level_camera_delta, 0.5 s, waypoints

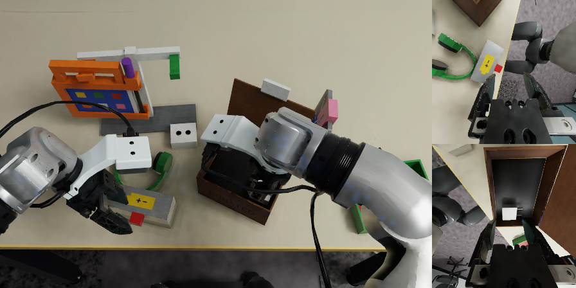R 78 567 226, -6 100 4, 47 -1 88, 52. L -142 561 168, 46 87 -20, 28 -36 -89, 56. Camera 677, 0 89 46, 100 0 0

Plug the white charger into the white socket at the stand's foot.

R509506504494500494501 L500500500500500500501
